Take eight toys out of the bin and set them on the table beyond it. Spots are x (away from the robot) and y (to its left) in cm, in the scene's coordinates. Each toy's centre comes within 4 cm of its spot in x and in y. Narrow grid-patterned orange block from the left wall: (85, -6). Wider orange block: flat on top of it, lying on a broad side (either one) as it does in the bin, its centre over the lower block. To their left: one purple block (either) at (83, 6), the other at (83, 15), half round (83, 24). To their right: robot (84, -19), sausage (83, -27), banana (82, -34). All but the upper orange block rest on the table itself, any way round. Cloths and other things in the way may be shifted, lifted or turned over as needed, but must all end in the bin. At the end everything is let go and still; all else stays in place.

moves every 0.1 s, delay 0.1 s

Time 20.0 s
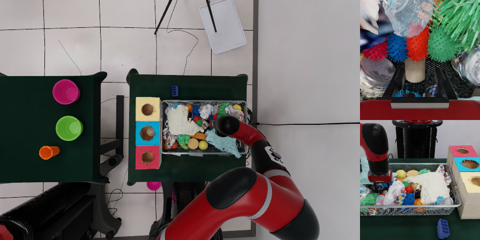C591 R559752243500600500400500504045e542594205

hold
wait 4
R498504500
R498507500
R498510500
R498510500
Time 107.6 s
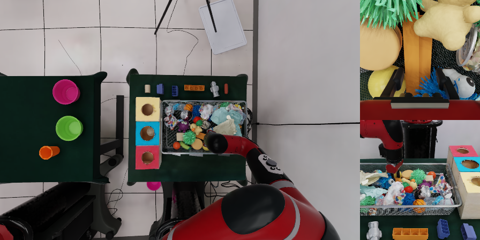C591 R545751222499600500466500406046e549585198

R500510498
R500510498
R501510497
R501507497
R501503498
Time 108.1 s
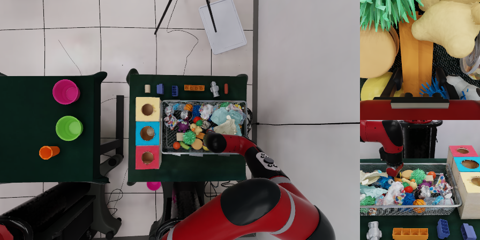C591 R544755222499600500466500406046e550589200

R501501498499500500460
R500500498499500500460
R500500499499500500465
R500500499500500500466
R500500500500500500466
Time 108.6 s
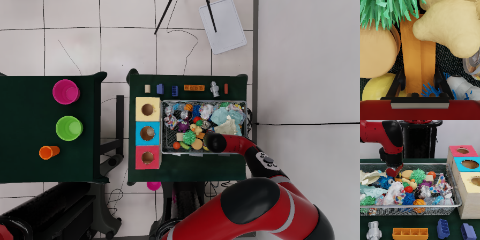C591 R545756222499600500467500406035e550589200

hold
hold
hold
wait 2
R499492500
R499485501
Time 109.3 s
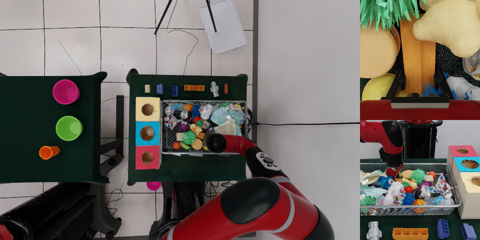C591 R545754221500600499466499406035e550586199

R499476502
R499471504
R499463504
R499457504501498500490
R499448507502497499490
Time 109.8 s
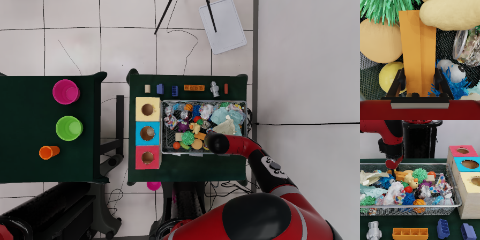C591 R544740222499600499468498405035e548576193

R498443509503497499490
R497451522503496500490
R496462531502496500490
R493479550503496500490
R491490564504495499490
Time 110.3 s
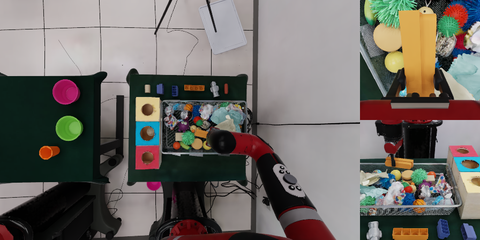C591 R543720235500600501474501403035e543566188

R485498574504493500490
R483501576504492500490
R484502578504492500490
R484502577503492500490
R483502578504493500490
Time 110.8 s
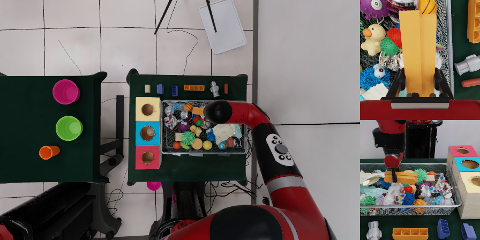C591 R538720270500600505487505401035e539579198

R483502578504493500490
R484502568503494500490
R485503561503496500490
R488512543502497500490
R490521531502498500490
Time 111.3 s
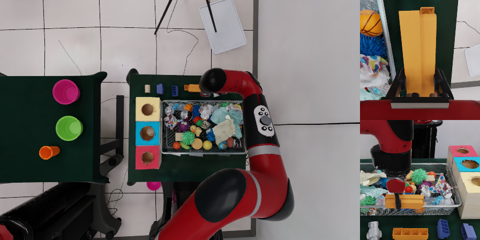C591 R534723298500600509494509401035e534598208

R493534514501498500490
R494541507501498500490
R495541501
R495537501
R496526502
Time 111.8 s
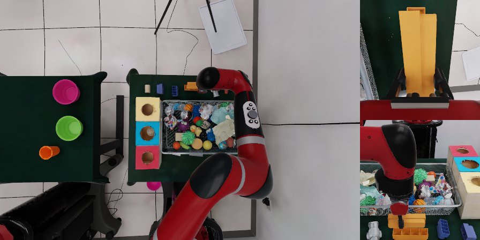C591 R533741299500600509496509400035e533611212

R496518502
R496512502
R496511502
R496507502
R496503502
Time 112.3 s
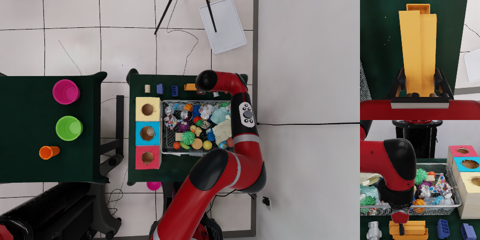C591 R533746299500600509496509400035e532616213

R497500503501499500514
R497500503501499500513
R497500502501500501511
R497500502
R498500501
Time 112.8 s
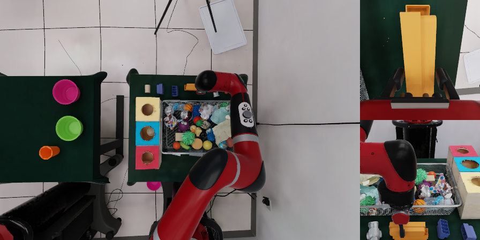C591 R532746300500600510497510401046e532616213

hold
R498500501
R498500501
R498500501
hold
R499492501
R499484501
R501470501
R502461501500501499500
R503454499499503499500
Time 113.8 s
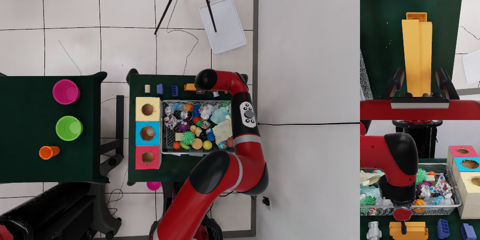C591 R531738300499600510496510401046e532609212

R502452496499504499500
R499463485499505499460
R496475473499505499460
R493489455497506499468
R493495442496507500488
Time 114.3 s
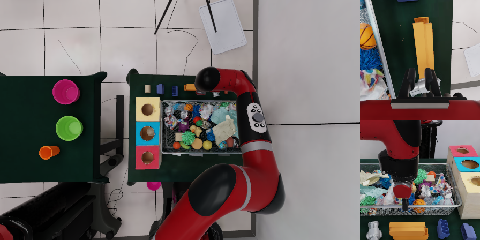C591 R528723288500600507485507401000e530590205

R491498432496509500500
R491499427496511499500
R490499425495511499500
R488499426495511499500
R486499426495511500500
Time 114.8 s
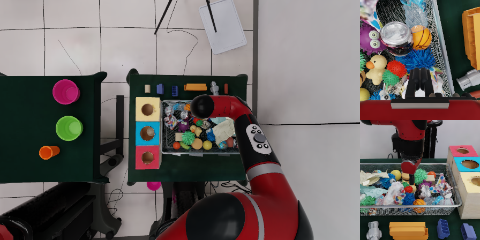C591 R523723257501600502466502406000e527575197

R485499426495511500500
R486499426496511500500
R486499426496510499500
R487499429496509499500
R487499433496508500500
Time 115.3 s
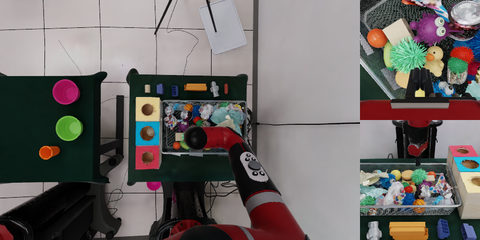C591 R516724223500600496448496414000e521563189

R489499444497506500500
R492499453498504500500
R494499468
R497499478499501499500
R499499490
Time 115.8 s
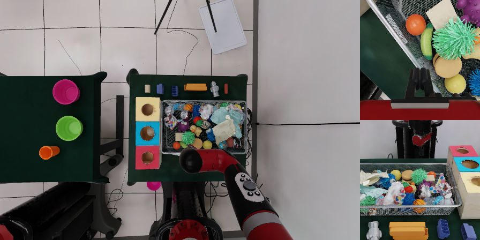C591 R512724202499600493442494418000e518559185

R500499497
hold
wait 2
R499506503
R497512507
R494522511500499501500
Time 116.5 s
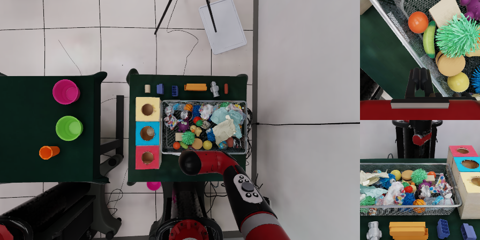C591 R511725203500600493442494419000e517561187

R492530513500498501500
R494535509
R496535504
R499531500
R499526499
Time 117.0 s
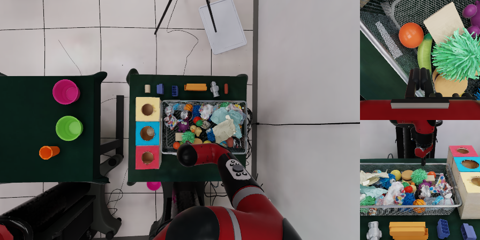C591 R509740207499600493444494418000e517572196

R499519499
R500515499
R501512500
R500511500
R503507506500500499536
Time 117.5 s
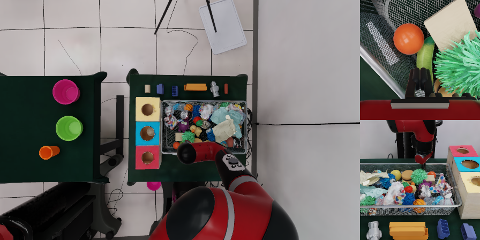C591 R509747207499600493444494418000e518579201

R505504511500500499536
R508502517500500500527
R509501519500500500508
R507500516
R503500508
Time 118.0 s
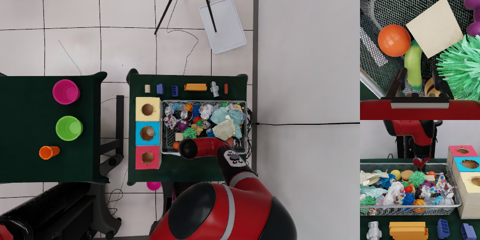C591 R512748213500600492444494417036e518581202

R497501498
R493501492
R493500490
R494500490
R497503495
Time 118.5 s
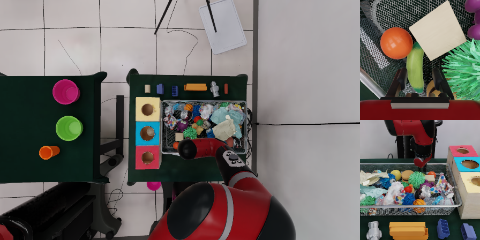C591 R510748210500600493444494418036e518582202

R499506497
R500509499
R500509500
R500509500
R500509500
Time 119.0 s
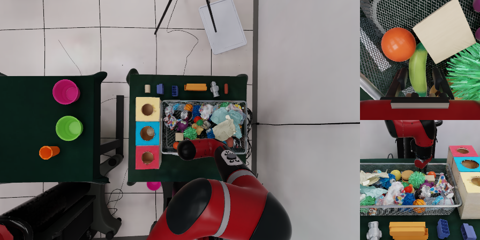C591 R510752210500600493444494418036e517584204

R500509500
R500509499
R500506499
R501503499
R501501498499500500464
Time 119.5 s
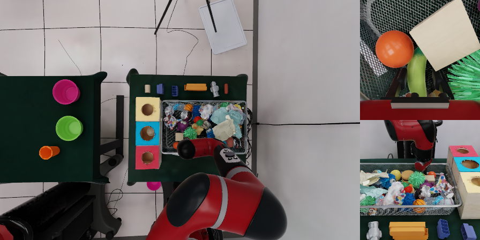C591 R510754210500600493444494418036e517587205

R501501498499500500464
R501501500500500500478
R501501500500500500482
R501501500500500500482
R501501500500500500482
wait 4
R500492500
R500484500
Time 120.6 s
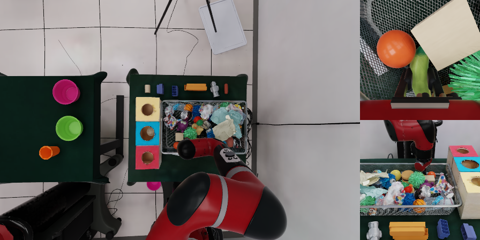C591 R510753209500600492444494418020e517584203

R500474500
R498470501
R498462501501502500490
R498456501501504500490
R502448504502506500490
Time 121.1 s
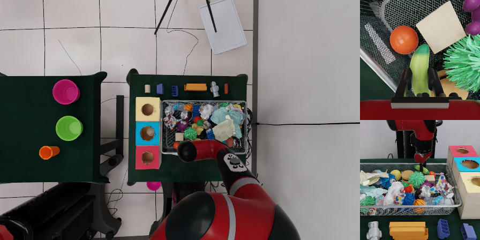C591 R510739209500600492442494419020e518573196

R504444507502507500490
R515454516502507500490
R523466525502507500490
R536483537503510500490
R545493547503512500490
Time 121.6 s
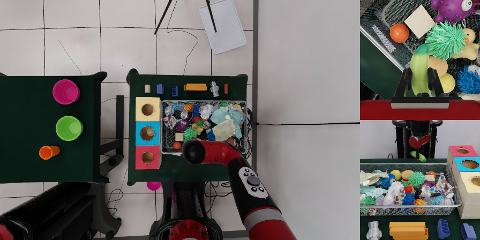C591 R521720220499600496430496428020e523561187

R552499552503513500490
R554501553503514500490
R555501553503516500490
R555502553503516499490
R555502553503516499490
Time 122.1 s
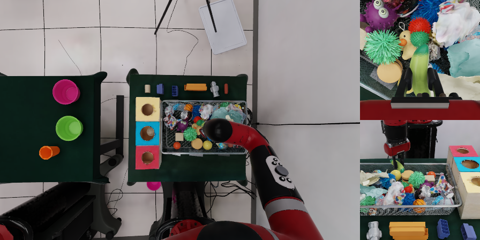C591 R546720246499600501415499448020e534570192

R554502553503516500490
R555502553503516500490
R556502553503516499490
R555502553503515499490
R554502554503514500490
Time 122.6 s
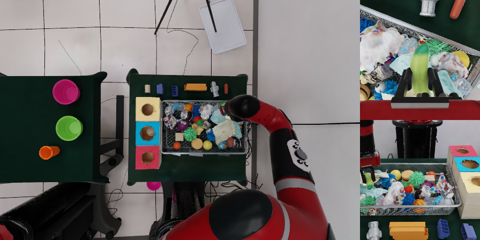C591 R572720272500600505404502473020e543587200

R553502553503513500490
R553503552503512499490
R544510543503510499490
R536516537503508499490
R522533522501507500490
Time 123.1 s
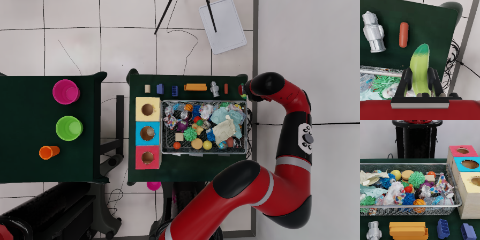C591 R593722292502600508401503490020e549609207

R512545515502507500490
R502553505501505501490
R498552501501504501490
R498545500
R498539500
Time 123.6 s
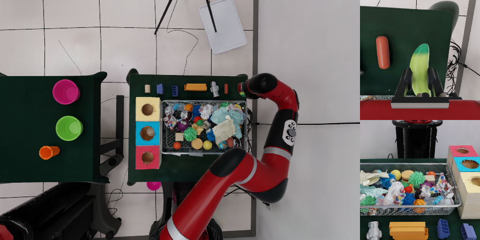C591 R596744295503599510400504498020e551632210

R498528501
R497520501
R497513501
R497511501
R496507501
